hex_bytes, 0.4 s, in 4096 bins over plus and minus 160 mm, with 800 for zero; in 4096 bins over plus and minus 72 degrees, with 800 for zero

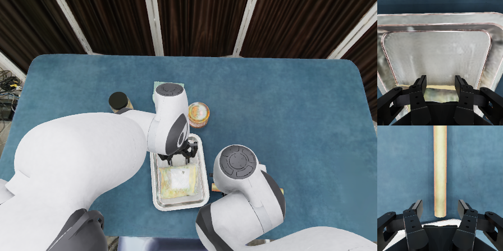R 125 770 97, 9 100 -1, -7 0 -100, 56. L -29 826 188, 4 94 -34, 100 -1 10, 46. Camera 849, 1 93 36, 100 -1 0

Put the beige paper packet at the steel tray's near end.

7FF7F38008008008005727C2803815803800804753
